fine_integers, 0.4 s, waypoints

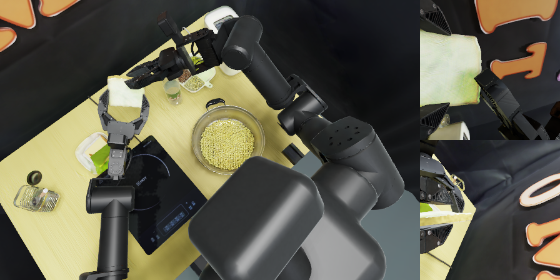R 561 -48 334, 46 82 -33, 73 -57 -37, 30. L 572 -23 287, 69 -71 14, -66 -70 -28, 98. Camera 122 33 984, 22 -19 -96, -66 -75 0
56078,-4839,33434,-19717,-6627,-10916,3042,57167,-2266,28677,15781,-9531,20487,9833

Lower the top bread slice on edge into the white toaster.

56530,-3836,32902,-19691,-6613,-10894,3013,57179,-2256,28697,15792,-9538,20481,9688
